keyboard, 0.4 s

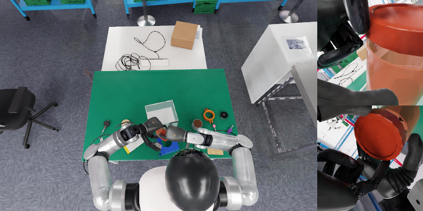R 33 972 248, -39 80 46, -89 -45 2, 63, tips 36 121 126, 47 165 149, 30 99 79, 7 105 80, -18 110 73. L -3 1004 273, 19 98 11, -72 21 -66, 58, tips 85 -115 113, 94 -155 139, 48 -91 76, 27 -99 79, 11 -103 74. Camera 1287, -2 91 42, 100 2 0

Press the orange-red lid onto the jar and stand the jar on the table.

R> a5 f8 w5 x44 L> x41
